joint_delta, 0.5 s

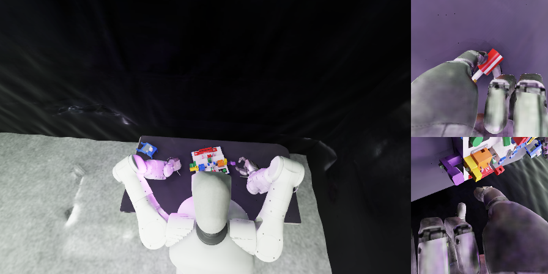R joints 128 -16 -88 114 27 -60 40, 461 -169 151, 37 60 -71, -86 51 -2, 26, tips -39 -77 199, -35 -109 197, -18 -75 99, 1 -78 91, 19 -87 80. L joints 117 -36 -76 96 -124 -12 -22, 454 276 27, 35 35 -87, 70 -71 0, 16, tips -40 83 194, -40 108 195, -17 75 101, 3 76 93, 21 82 84. Camera -86 36 1324, 53 2 -85, 8 -100 2

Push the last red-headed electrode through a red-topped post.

R500500500500500500500501t500500500i500500500 L536472507529489523522496
